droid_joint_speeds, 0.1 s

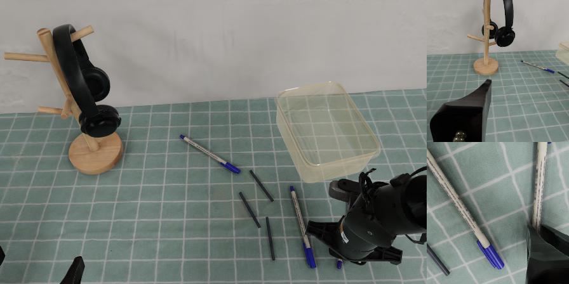R joints 33 111 -41 -18 19 71, 250 -172 13, 12 -7 -99, -38 -92 2, 8. L joints -9 1 0 -2 22 3, 177 270 213, 93 -14 -33, -15 -99 -1, 100. Camera 35 38 641, 60 2 -80, -1 -100 -4

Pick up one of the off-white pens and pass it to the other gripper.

[0.09, -0.43, 0.21, -0.07, 0.00, -0.05, 1.00, -0.18, 0.72, -0.30, 0.12, 0.10, 0.08, 0.41]
